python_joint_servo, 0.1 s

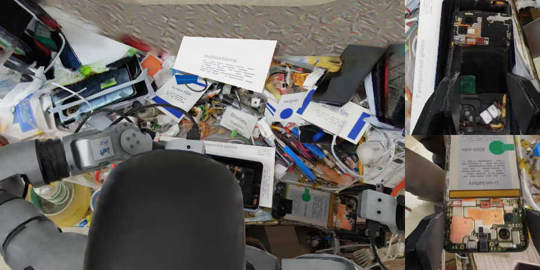R joints 2 -66 22 42 34 -51 74, 136 -277 7, 15 70 -70, 98 -17 4, 71. L joints -63 63 -72 -28 -46 31 -30, 189 -3 54, -10 -71 -70, -99 13 2, 43. Camera 9 -14 758, 35 1 -94, 3 -100 0
right.servo_j([0.043, -1.146, 0.385, 0.729, 0.593, -0.891, 1.297])
right.gripper.move(0.071)
left.servo_j([-1.102, 1.092, -1.259, -0.486, -0.799, 0.534, -0.526])
left.gripper.move(0.043)

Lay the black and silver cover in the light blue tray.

right.gripper.move(0.030)
left.servo_j([-1.091, 1.123, -1.254, -0.464, -0.779, 0.470, -0.568])
left.gripper.move(0.032)
